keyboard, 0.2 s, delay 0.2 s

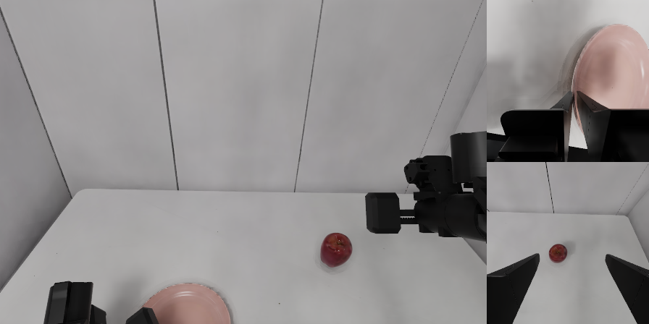R 295 341 384, -1 63 77, 100 -1 2, 86. L -190 591 248, 23 87 44, 79 -43 44, 4. Camera 617, 2 54 84, 100 -3 0

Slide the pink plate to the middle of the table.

L> d8 w9 x4
